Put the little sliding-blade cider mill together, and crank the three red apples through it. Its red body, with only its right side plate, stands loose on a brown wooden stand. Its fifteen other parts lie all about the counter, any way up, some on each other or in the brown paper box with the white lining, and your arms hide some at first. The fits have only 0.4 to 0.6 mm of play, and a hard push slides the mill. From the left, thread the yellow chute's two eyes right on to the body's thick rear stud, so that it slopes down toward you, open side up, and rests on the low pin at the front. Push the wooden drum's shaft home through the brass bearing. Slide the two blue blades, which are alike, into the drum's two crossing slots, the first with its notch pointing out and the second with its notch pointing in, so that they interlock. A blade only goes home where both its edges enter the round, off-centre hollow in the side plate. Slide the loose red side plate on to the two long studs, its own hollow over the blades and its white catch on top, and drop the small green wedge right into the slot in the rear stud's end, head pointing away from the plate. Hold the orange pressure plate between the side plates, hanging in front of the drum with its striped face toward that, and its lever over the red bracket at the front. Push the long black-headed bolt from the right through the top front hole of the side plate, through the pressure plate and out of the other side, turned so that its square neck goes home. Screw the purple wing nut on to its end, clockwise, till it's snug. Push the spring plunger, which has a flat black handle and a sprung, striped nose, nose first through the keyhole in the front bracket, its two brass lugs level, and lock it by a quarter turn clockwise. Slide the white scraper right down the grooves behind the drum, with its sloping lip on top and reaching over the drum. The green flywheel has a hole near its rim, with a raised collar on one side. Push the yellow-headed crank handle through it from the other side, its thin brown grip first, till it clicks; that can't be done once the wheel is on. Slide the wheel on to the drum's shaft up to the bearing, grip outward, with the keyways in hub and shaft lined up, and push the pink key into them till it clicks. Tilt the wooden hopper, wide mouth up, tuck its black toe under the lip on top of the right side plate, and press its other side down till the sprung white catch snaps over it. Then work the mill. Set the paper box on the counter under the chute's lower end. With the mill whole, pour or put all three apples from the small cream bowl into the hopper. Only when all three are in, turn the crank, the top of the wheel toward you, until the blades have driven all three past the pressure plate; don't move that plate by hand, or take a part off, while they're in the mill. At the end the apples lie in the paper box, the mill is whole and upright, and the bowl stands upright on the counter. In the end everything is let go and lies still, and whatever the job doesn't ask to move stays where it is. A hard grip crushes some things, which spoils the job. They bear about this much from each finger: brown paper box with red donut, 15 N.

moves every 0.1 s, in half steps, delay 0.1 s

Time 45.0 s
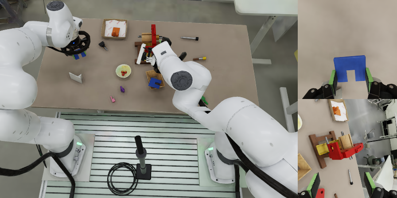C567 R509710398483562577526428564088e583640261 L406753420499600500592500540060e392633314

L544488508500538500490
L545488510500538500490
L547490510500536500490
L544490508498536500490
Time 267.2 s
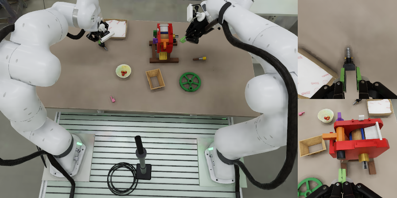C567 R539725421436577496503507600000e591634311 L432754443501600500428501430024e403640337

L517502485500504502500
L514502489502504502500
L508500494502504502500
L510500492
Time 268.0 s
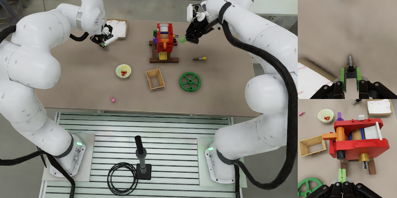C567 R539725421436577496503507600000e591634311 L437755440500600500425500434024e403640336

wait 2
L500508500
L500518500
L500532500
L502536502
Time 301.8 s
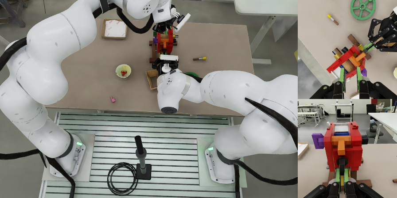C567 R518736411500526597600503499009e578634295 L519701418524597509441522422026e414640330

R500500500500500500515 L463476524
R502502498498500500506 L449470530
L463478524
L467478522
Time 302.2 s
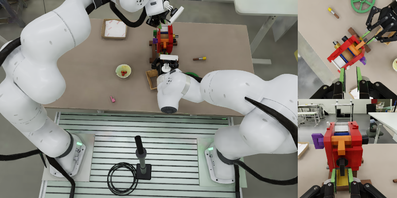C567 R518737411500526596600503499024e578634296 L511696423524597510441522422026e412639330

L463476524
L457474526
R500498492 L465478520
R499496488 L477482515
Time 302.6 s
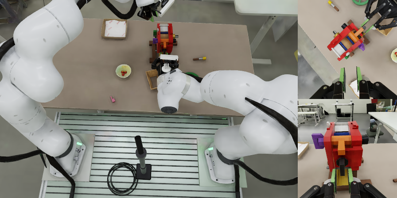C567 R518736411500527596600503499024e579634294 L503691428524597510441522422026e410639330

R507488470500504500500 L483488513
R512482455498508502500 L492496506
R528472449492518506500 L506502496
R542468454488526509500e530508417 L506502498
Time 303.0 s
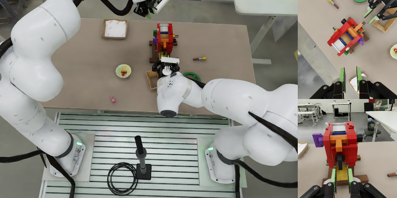C567 R520733403505529596600506493024e581634284 L500690430524597509441522422026e409639331

R553472468484530509500e533508436
R555480473484532509500
R559488481484532511508
R557492483484532511508
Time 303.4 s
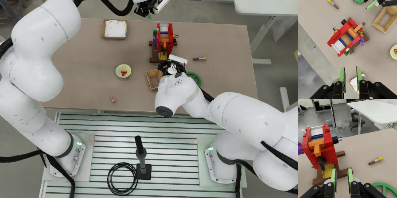C567 R530728398522538590595511472026e585636273 L500690430524597509441522422026e409639331

R560502489484532511506
R558504495484534509500
R556510503484534509500
R552514508484532511500
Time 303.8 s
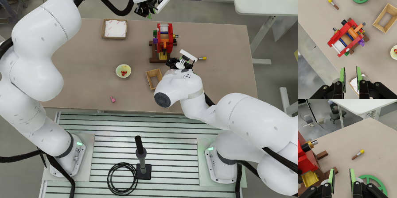C567 R543728396539550578585514449033e588636271 L501690430524597509441522422026e409639331

R553522516484532511500
R555526519484532511500
R549530524484532511500
R545530528484532511500
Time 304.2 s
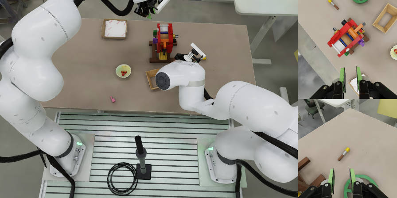C567 R554733399551561561568515428033e587634278 L501690430524597509441522422026e409639331

R544532532484534509500
R542536536484534511500
R538538540484532511500
R536538542484532511500
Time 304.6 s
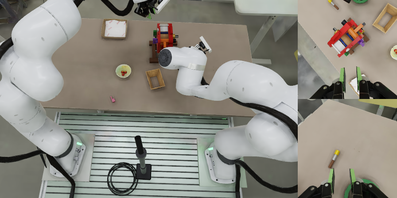C567 R565741406558573537545510411033e584633296 L501690430524597509441522422026e409639331

R530538545484532511500
R524538545486530511500
R515524531490518504500
R509518524492516504500
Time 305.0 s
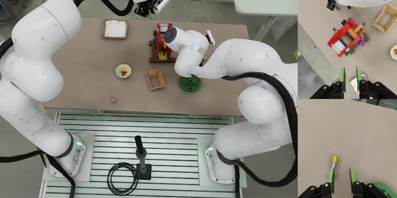C567 R571749415558579518526503404033e584635312 L501690430524597509441522422026e409639331

R507514522494516504500
R509518528492516504500
R509520526492512504500
R503510514494510502500
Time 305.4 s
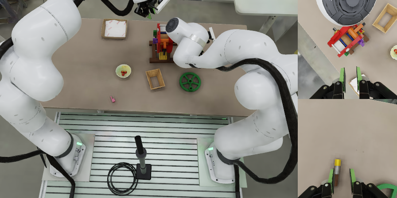C567 R572752418557582510517500401033e584637320 L501690430524597509441522422026e409639331

R504506510496508502500
R502508510496506502500
R505510514496506502500
R505510514496508502500
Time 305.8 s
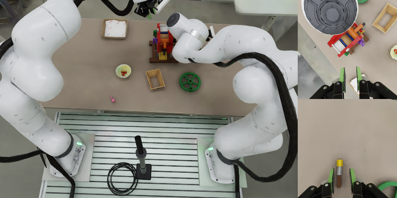C567 R572753421556583505511498401033e584638325 L501690430524597509441522422026e409639331

R503508514496508502500
R502506510498506500500
R502504504
hold
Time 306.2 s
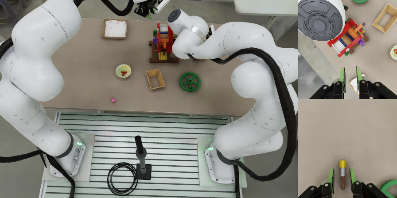C567 R573754423555584501507497400033e585640329 L501690430524597509441522422026e409639331

hold
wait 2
R506508502
R512516501
R518528501502498502500
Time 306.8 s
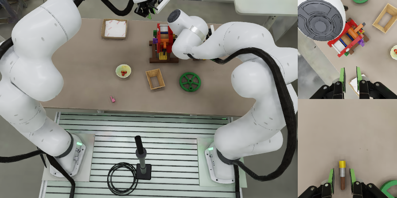C567 R573755423555583501507496400033e585640329 L501690430524597509441522422026e409639331

R520530503
R520526501
R512516501
R508514504502500500500
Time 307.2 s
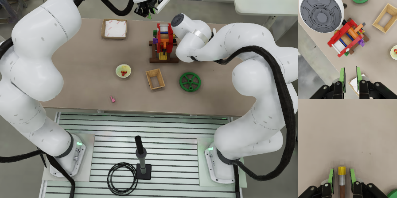C567 R577760422555584502508497400033e586640330 L501690430524597509441522422026e409639331

R508514502
R510514502
R510514502
R508510504
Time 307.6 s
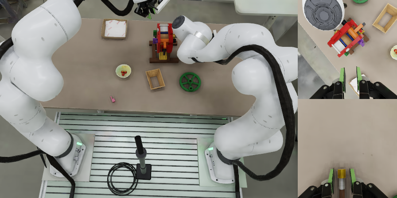C567 R579763422555584502508498400033e586641331 L501690430524597509441522422026e409639331

R506510504
R506510504
R504508502
R504504502
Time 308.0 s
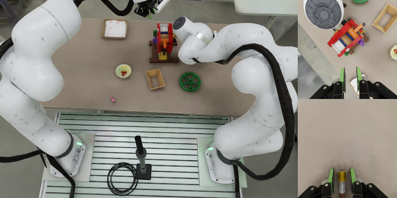C567 R580765423555584502508498400033e586641332 L501690430524597509441522422026e409639331

hold
hold
R500500502502500500467
R500500502502500500467
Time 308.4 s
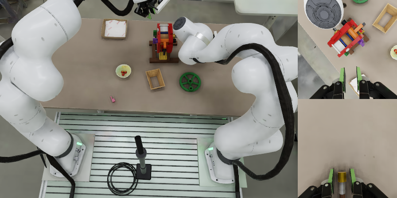C567 R580765423555584502507498400031e586641332 L501690430524597509441522422026e409639331

R502500500500498500471
R502500500500500500481
R500500500500500500484
R498500500500500500484
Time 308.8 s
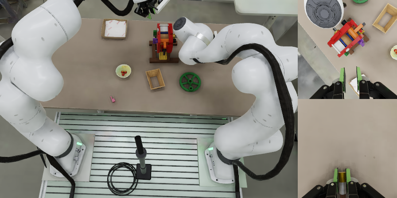C567 R580765423555584503508498400016e586641332 L501690430524597509441522422026e409639331

R498500500500500500484
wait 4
R500494500
R500490500
R500468498
R500450498
R500444498
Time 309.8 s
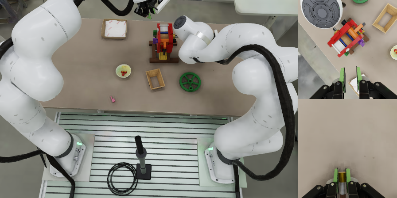C567 R580761423555584503508499400016e586640330 L501690430524597509441522422026e409639331

R500454496
R500480496
R502494498
R502502498
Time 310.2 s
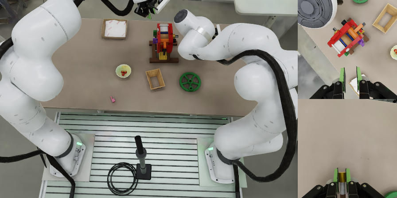C567 R580753423555583503508499400016e586638326 L501690430524597509441522422026e409639331

hold
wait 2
R490488498500498504490 L496498496498496496500
R482476497498498508490 L494496492498492492500
R468454496499496514490 L489494486497488486500
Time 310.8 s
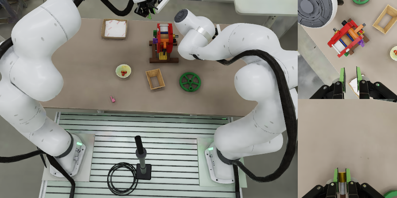C567 R579753423553585503508498400016e586638325 L500689430525596508443522421026e409639330

R462446496497496516490 L487494483495484482500
R458444496499496516490 L487496483495484482500
R458448494497498516490 L487496485495484482500
R456448492497496518490 L489496482495484480500
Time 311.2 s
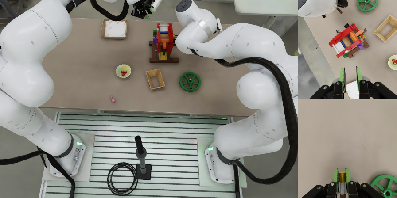C567 R570742423543590504511499401016e586636318 L498688427536593508454525415026e403636324

R456444494497496520490 L487496483495484480500
R472464493499498512490 L487498489497490488500
R472466493497498512490 L493498486497490488500
R460462496497496516490 L493494486497486484500
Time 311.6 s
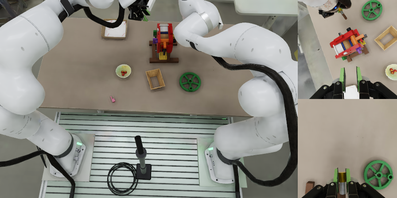C567 R562732422532595504514499401016e586634313 L496687424545589509466527410026e399634318

R448442496499496522490 L485496483495482480500
R470462493499498512490 L487498487497490488500
R468472494497496512490 L491498488497490488500
R456468496497494518490 L494496490495486484500
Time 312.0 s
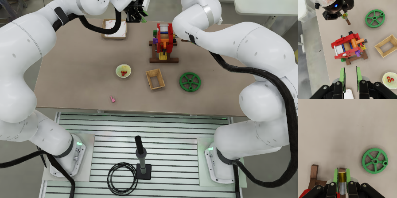C567 R554724421521598503517499401016e586634309 L494685421554583512479527406026e394633311

R442446497497494524490 L485494483495484480500
R468464492497498514490 L485496485497490488500
R466472494497498514490 L489496488497488488500
R452470496497496518490 L491496488495486484500
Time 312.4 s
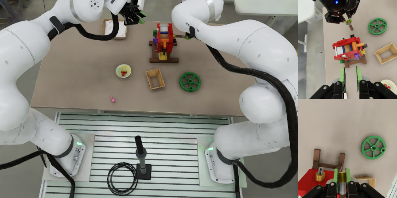C567 R545716420508600502520500402016e585633308 L492684419561578514489526404026e391633306

R438454497499494524490 L487496483495484480500
R466470496499496514490 L489498484497490488500
R466476496497496516490 L491496488497488486500
R450472494497496520490 L491494488495484482500
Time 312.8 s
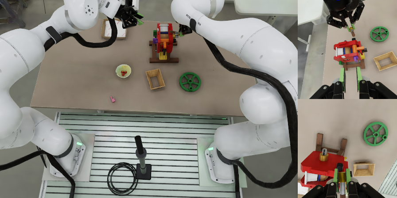C567 R536709420495600501523502403016e585633308 L490683416567572518501523403026e387633301

R436460495497494526490 L483494481497484480500
R438466493497494524490 L483494477497484480500
R438472493495494526490 L485494481495482478500
R442476497497494524490 L487498485495482480500
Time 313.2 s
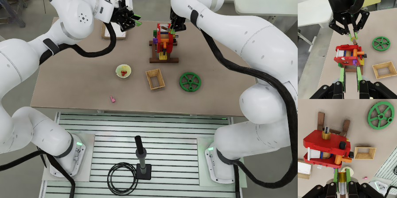C567 R523701418478597499526505404016e585634308 L488681413574562524516519403026e383634295

R444480497497494522490 L491498486495486484500
R450486496497496520490 L498500490497490488500
R456488498497496518490 L500502494498492490500
R466492500499498514490 L500502494498494492500
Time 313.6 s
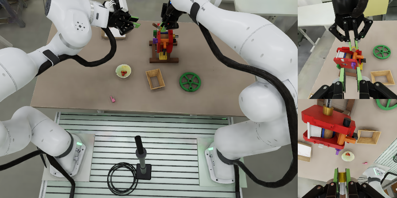C567 R512697417463593496529507404016e585634310 L487681411578555529527513405026e379635291

R476492499500498510490 L498500496500496494500
R478496499500498508490 L500502498
R482498499498498508490 L504506500500498498500
R484498499498498508490 L504506502
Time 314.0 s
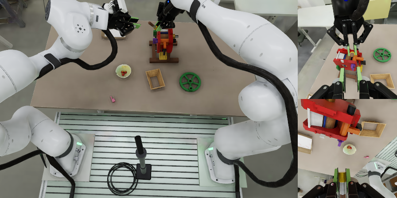C567 R506696417455589494530509405016e585634311 L487681410579553531529512405026e378635290

R484498501500500506490 L504506504
R484496501500500506490 L506504502500498498500
R484498499500498506490 L506504502
R488500499 L504506502
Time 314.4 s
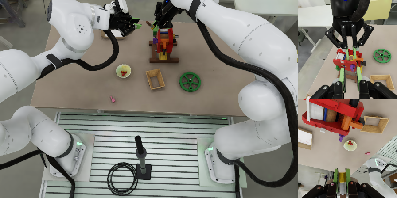C567 R504695417452588494530510405016e585634311 L488682411579552531530511405026e379635291

R494502500 L502504502
R496500500
hold
hold
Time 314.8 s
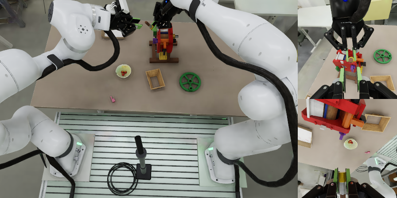C567 R503695417451587494531510405016e585634311 L489682411579552532531511405026e379634291

hold
L502504500502500498500
L506508502
L516514503502498496500
L522516507502498496500
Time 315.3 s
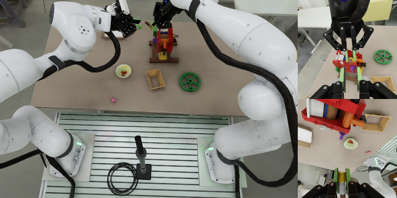C567 R502695417451587494530510405016e585634312 L490684411580551532531511406026e380634293

L527516511
L525514513
L523510513
L518508509
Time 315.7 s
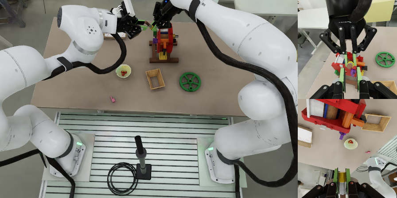C567 R502695417451587494530510405016e585634312 L495687413580550533532512406026e382633297

L514508507
L508504504
L508502504
L510502504
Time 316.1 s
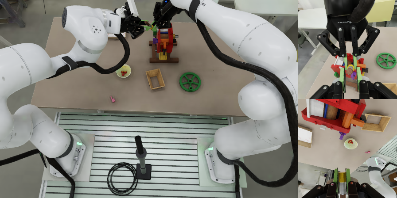C567 R502695417451587494530510405016e585634312 L497688414580549533532512406026e384633300

L512506505
L508506506
L506502504
L506500502
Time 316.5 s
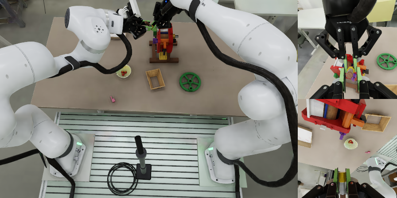C567 R502695417451587494530510405016e585634312 L499689415580549533532512406026e386633301

L504502502
hold
L500498502502500500474
L500498500502500500474
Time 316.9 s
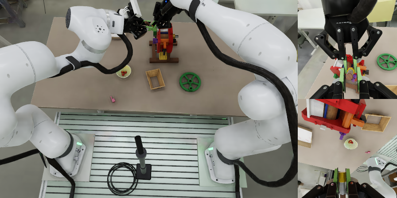C567 R502695417451587494530510405016e585634312 L500690415580549533532512406024e386633302

L500500500500500498477
L500500500500500500487
L500500500500500500489
L500500500500500500489
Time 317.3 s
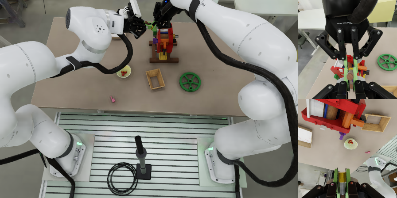C567 R502695417451587494530510405016e585634312 L500690415580549534532512406012e386633302

L500500500500500500489
hold
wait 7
R500500500498500502517
R500500500498500502517
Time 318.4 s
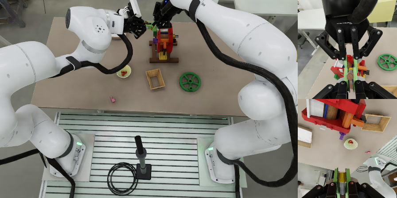C567 R502695417451587494530510405016e585634312 L500690415580549534532512406012e386633302

R500500500500500500517
R500500500500500500515
R500502498500500500505
hold
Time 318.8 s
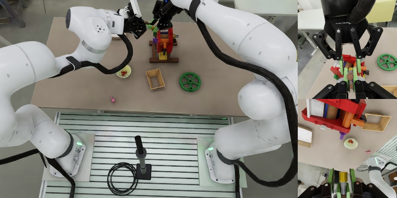C567 R502695417451587493530510405033e585634312 L500690415581549533532512406012e386633302

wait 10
R502494500
R506490500
R516470501
R526454499
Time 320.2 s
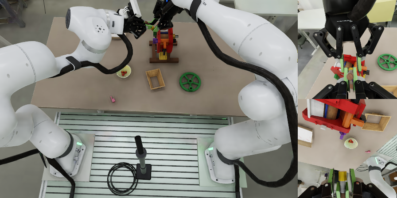C567 R503694417450587494530511405033e585634311 L500690415580549534532512406012e386633302

R537444488
R541446474
R533458474
R533460470 L508500504496500500490
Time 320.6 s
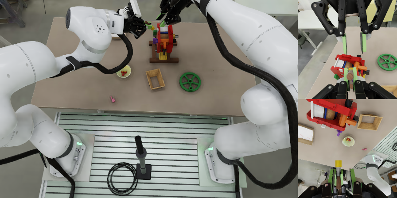C567 R511682414450587494530511405033e586633305 L500690415580549534532512406012e387633302

R536462464 L516500507494500500490
R542456458 L523498513492500500490
R540454456 L537502522486496501490
R538458458 L551504528480496501490
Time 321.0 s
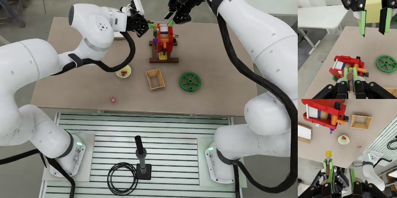C567 R518674407450587494530511405033e587632298 L503690417580551532533507406012e389633305

R540460460 L560504533478496501490
R540458460 L558508535478496503490
R540458458 L556512533480494505490
R538458460 L560516533480494507490
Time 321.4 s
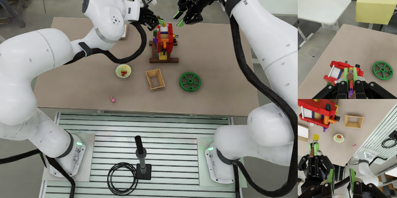C567 R526665399450587494530511405033e589632290 L514692423578556526536493407012e398634314

R540456460 L558522531480492507490
R540456460 L556526531480490509490
R540456460 L553528528482490509490
R532464466 L555532525484490509490
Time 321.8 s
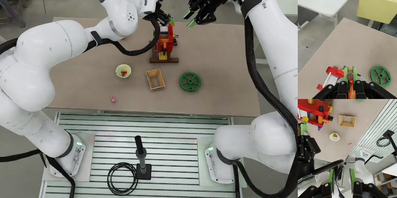C567 R534656390450587494530511405033e590633284 L526697429573564522543482411012e408637325

R527472473 L553538526484490511490
R521478479 L549538522487490513490
R514486489 L549538520489488513490
R506496496 L549542518489486513490
